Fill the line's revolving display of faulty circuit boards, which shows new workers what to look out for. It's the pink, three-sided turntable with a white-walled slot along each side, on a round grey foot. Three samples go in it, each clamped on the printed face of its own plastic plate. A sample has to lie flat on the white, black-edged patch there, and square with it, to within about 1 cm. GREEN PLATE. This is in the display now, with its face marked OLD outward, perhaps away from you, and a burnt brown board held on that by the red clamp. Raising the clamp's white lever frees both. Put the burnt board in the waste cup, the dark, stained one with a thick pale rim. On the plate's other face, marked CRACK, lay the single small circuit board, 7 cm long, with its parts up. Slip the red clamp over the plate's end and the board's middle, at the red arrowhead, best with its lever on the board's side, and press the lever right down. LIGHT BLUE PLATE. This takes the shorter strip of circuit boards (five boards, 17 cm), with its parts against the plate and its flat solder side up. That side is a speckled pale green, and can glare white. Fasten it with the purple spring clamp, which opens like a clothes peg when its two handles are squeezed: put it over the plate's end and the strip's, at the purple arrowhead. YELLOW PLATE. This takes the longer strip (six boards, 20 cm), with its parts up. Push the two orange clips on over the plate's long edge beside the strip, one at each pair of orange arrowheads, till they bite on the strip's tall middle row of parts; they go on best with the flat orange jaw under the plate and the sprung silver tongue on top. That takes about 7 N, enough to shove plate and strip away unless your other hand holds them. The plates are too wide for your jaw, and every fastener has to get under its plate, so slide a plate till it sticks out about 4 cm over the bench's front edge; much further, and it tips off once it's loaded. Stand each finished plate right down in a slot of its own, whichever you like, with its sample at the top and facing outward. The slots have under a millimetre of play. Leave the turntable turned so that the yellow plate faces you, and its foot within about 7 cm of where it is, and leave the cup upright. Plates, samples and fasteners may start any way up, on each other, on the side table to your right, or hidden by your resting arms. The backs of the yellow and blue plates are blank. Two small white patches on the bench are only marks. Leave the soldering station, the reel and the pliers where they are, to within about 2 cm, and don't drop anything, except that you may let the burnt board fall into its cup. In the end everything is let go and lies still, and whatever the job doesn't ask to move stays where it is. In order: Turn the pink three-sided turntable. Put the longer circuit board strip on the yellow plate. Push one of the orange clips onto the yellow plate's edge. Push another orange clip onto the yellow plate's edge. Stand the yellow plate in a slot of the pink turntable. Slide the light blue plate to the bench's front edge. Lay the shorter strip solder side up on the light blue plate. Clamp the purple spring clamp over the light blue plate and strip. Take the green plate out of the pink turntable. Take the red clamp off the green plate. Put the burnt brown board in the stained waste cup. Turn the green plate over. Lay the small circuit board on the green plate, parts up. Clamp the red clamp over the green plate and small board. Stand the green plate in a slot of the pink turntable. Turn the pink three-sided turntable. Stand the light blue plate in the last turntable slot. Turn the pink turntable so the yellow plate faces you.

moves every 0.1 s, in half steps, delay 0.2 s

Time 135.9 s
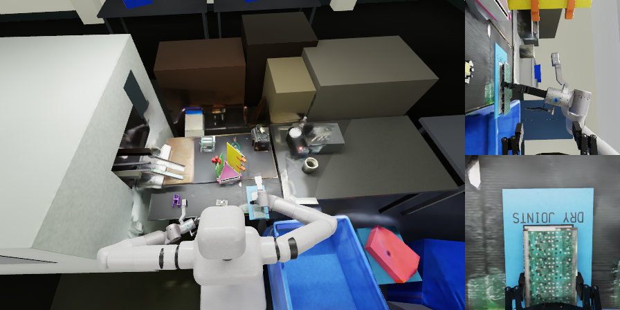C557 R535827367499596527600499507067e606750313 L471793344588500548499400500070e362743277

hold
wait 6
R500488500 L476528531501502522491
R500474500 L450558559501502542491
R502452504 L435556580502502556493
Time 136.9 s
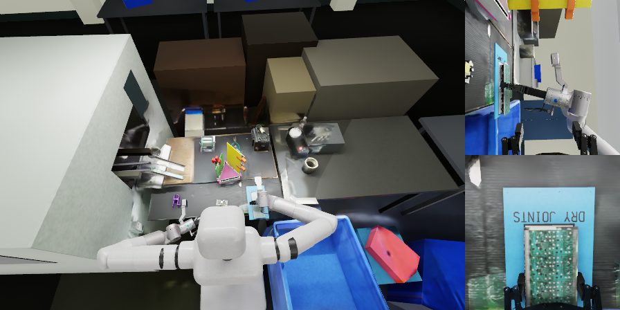C557 R535826366499596526600499508069e606748314 L470796344588505547505400502067e362742277

R502436506 L439546578498502558500
R501456508e507468510 L441524574498504558500
R499482508e503474512 L444516569496504558500
R504496504 L442502560496504556500
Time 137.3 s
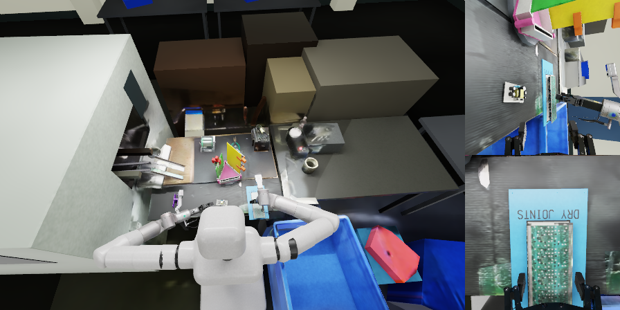C557 R535817366498596526600500508069e607745314 L457808358580542544545411504061e361738279

R502496504 L445496553497506554500
L435492546499506554500
L423490541500506556500
Re501482510 L406492530502506556500
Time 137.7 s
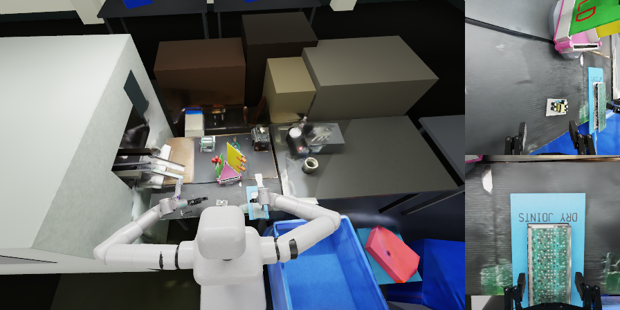C557 R535817367499596527600499508069e607742316 L443811367556573538578438505061e361738282

Re501478510 L398494524505506554500
R502496506 L389500513507506551500
L385502507507506545500
L400504500506504536500
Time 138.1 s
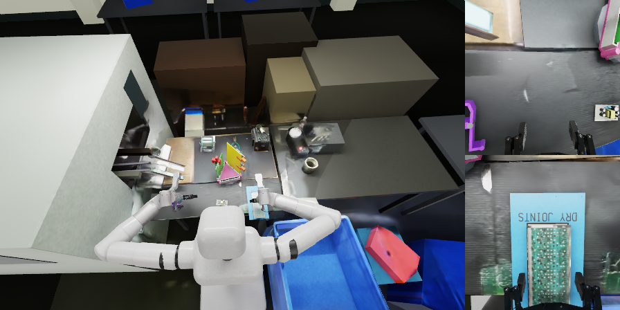C557 R535817367499596527600499508069e608741317 L425811371529588537595469501061e361737284

L420506497504502526500
Re499482508 L430508494505502522500
Re501480510 L433510490505502520500
R504496504 L462506492501500512500
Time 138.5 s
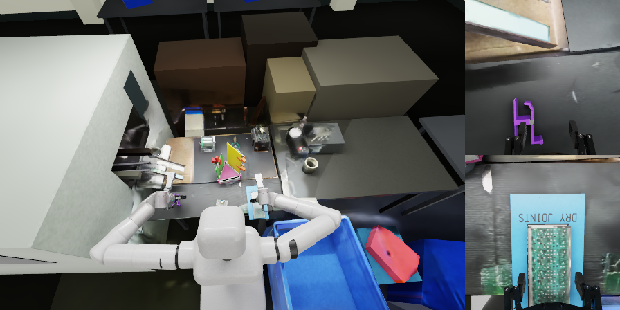C557 R535817366498596527600500508069e608740317 L404812371506591542600495497061e361733280

L488504495
hold
hold
hold
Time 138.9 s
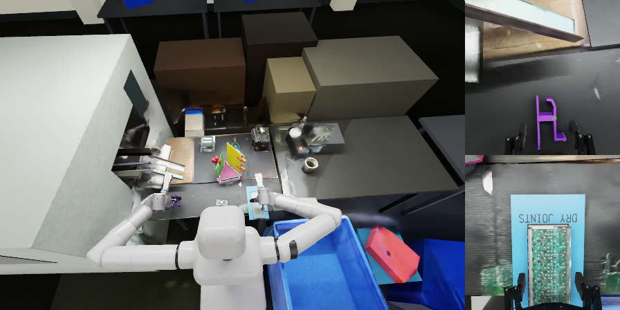C557 R535816367499596527600499508069e608738318 L399813370501591542600500497061e360731278

hold
hold
hold
hold
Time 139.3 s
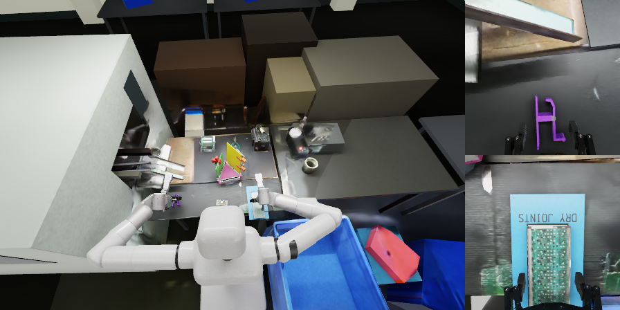C557 R535817367499596527600499508069e608738318 L400813370501591542600500497061e360731278

L500520504
L500540506
L502534502
L502530500
L500530504
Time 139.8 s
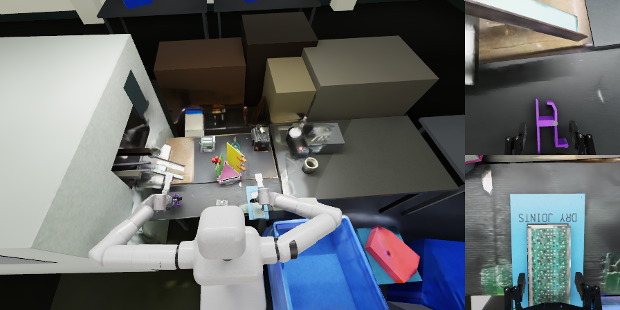C557 R535817367499596527600499508069e608738318 L399818371501591542600500497061e361733279

L502532502
L502522502
L502516502
L500516500
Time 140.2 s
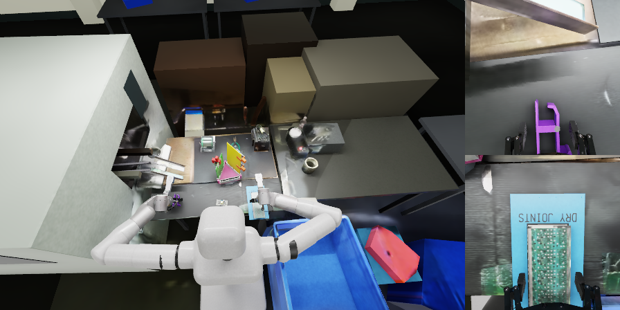C557 R535817367499596527600499508069e608738318 L399823372501591542600500497061e361735281

L500516500
L502516500
L502516500
L502514500
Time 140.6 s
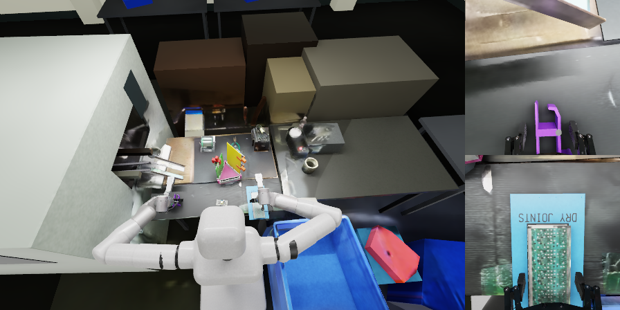C557 R535817367499596527600499508069e608738318 L399826372501591542600500497061e361737282

L500508500500498498460
L500502500500498498460
L500500500500500500460
L500500500500500500468
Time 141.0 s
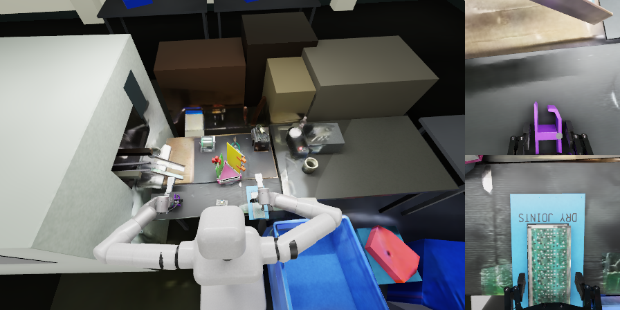C557 R535817367499596527600499508069e608738318 L399828372502591542600499498033e361737282

L500500500502500500468
L500498500502500500468
hold
hold
